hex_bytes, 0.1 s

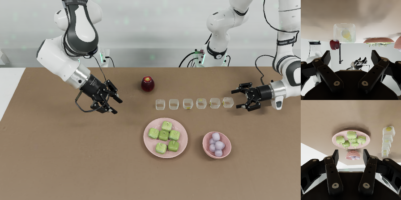R -118 704 482, 69 70 -21, 29 0 96, 54. L 431 817 611, -93 36 -3, 3 -1 -100, 88. Camera 880, 2 81 59, 100 -2 0

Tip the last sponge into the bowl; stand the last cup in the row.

80080080080080080061E7777FA7897F5801802008
